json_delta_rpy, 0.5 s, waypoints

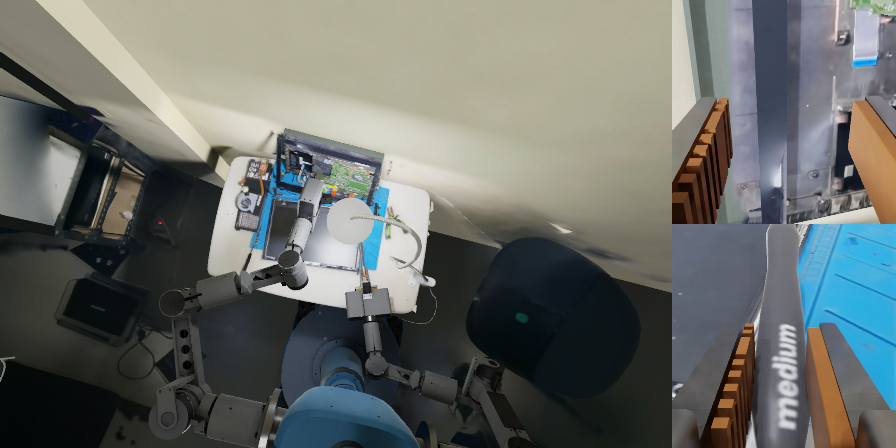R 408 15 45, 89 28 -35, 30 -95 0, 13. L 636 206 241, 87 -4 -49, -49 3 -87, 30. Camera 345 94 1329, 16 3 -99, 21 -98 0

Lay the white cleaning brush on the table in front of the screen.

{"right": {"position": {"x": -79.4, "y": 49.6, "z": -5.4}, "rotation": {"roll": 0.1, "pitch": 0.0, "yaw": 32.9}, "grip": 0.00}, "left": {"position": {"x": 0.0, "y": -0.1, "z": -0.1}, "rotation": {"roll": 0.1, "pitch": 0.0, "yaw": 0.0}, "grip": 0.43}}
